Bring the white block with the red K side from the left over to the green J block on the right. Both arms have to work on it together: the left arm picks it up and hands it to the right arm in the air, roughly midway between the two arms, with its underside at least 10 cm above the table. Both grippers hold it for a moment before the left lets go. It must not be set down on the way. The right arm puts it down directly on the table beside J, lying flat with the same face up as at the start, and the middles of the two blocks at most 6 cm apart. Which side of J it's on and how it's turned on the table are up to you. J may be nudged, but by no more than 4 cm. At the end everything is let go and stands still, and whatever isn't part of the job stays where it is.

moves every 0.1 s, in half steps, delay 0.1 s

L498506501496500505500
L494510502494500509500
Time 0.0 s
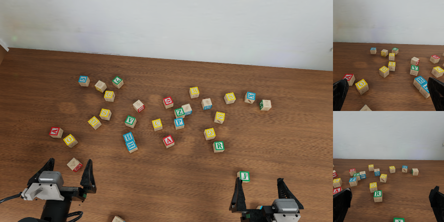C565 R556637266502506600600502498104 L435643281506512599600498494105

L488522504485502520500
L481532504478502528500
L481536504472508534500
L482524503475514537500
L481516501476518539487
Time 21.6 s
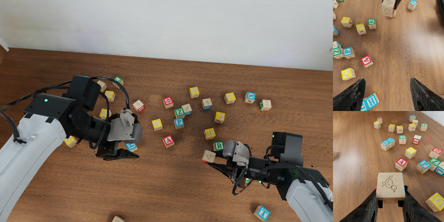C565 R532650283417544534538501593032 L479638288572569490490495401061

R561504475509514499490 L481488504508504497500
R576508472508518497490 L476490504505502497500
R555504477508512497490 L482492505505502497500
R553506478511512498490 L491494504505502497500
R559510476511514498490 L497498502
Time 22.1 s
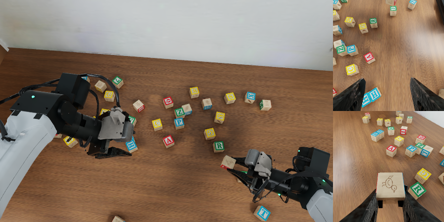C565 R545653280422544545549499587032 L475636289572569491490498401061

R573516472508518497490
R551512479508512497490
R551520479508510497490
R556528476504514499490
R570534471504518499490
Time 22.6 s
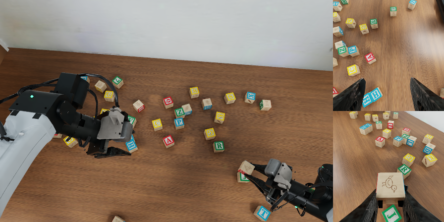C565 R559656276430544556560495580032 L475636289572568491489499401061

R547526477504512499490
R546526478504512499490
R546528478504512499490
R548530479501514502490
R538526481501510502490
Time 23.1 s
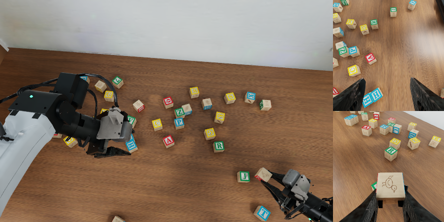C565 R572661272438544565570492571032 L475636289573568491489499401061

R527518486503506501490
R522514490503506501490
R522512492503506501490
R520510494501506502490
R518510495
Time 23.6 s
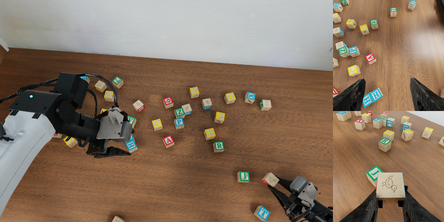C565 R577665269442543569574492567032 L475636289573568491489499401061

R518510497503504501490
R519508499503504498490
R522506500503506498490
R519504499
R512504499
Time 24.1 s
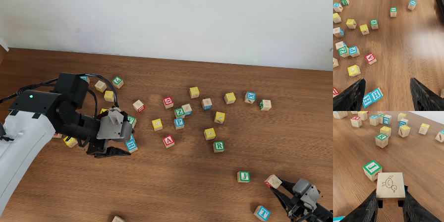C565 R580667268444543571576492564032 L475636289573568491489499401061

R507502500
R507500503
R506500501
R506500501
R506500501
R506498501
R504498502
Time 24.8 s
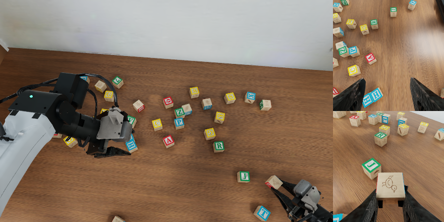C565 R581668268445543571577493564032 L475636289573568491489499401061

R505496504
R505496504
R504498502
hold
hold
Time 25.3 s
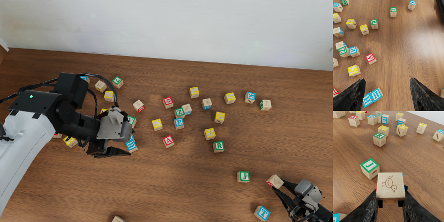C565 R582668268445542572577491564032 L475636289573568491489499401061

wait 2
R496506505
R492512510499498503490
R479526519494494509490
R468536524490492514490
R470526520492494513490
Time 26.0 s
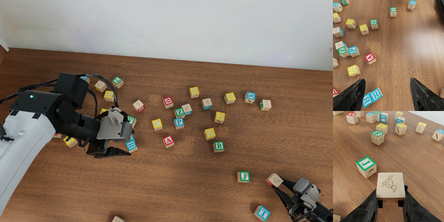C565 R582671270444542572576490565032 L474636289573568491489499401061

R473524517490496514490
R476524514491496511490
R473528514489496512490
R476524511491496511490
R481518508492498510490
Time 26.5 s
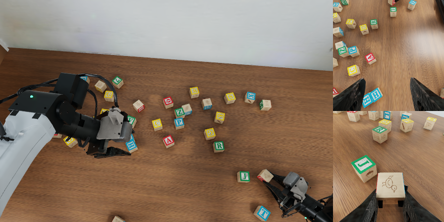C565 R579676274440542568573494568032 L474636289573568491489499401061

R483516507494498509490
R484514509495498506490
R483514507493496507490
R482514505493496507490
R485514506495496506490
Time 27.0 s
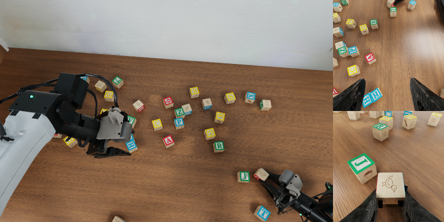C565 R577679275438542567573497569032 L474636289573568491489499401061

R486510505495498506490
R489504502496498505490
R491502501
R491500501
R491500501
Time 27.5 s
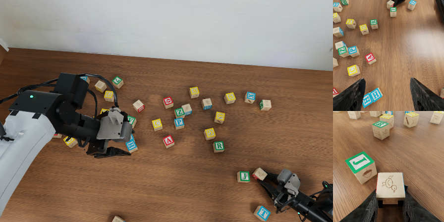C565 R577681276437542566572499569032 L474636289573568491489499401061

R491500501
R491500501
R494500502
R496500501
hold
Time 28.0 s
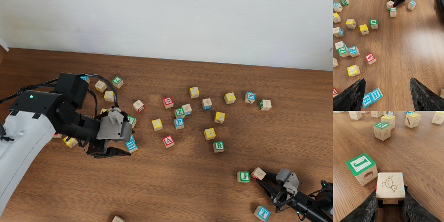C565 R576681276436541565571500570032 L474636289573568491489499401061

hold
hold
R499500498500500500522
R499500498500500500522
R499500498500500500518
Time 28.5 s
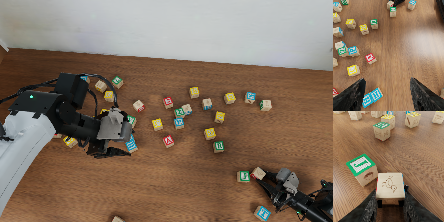C565 R575681276436541565571501570034 L474636289573568491489499401061

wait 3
R507490493502504496500
R516478484504508492500
R528452471510514486500
R543426460516520477500
R543420460516520474500
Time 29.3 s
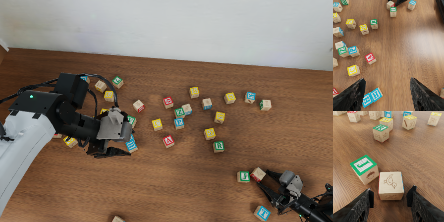C565 R578677274440541569575498566053 L474636289573568491489499401061

R537428465516518474500
R519458475509510482500
R506482484505504489500
R498498489
R496500488
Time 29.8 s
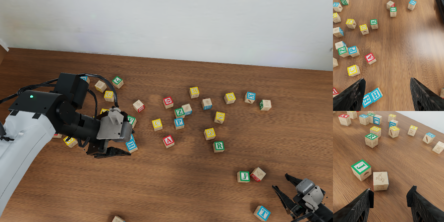C565 R583666270452542577579484559053 L474636289573568491489499401061

R498500489
R498500489
R500498493
R501498494
hold
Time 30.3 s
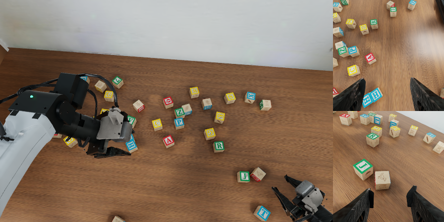C565 R583666269452542577579483558053 L474636289573568491489499401061

hold
hold
hold
hold
hold
hold
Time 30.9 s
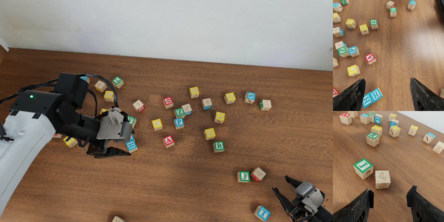C565 R583666268452542577579483558053 L474636289573568491489499401061

hold
hold
hold
hold
hold
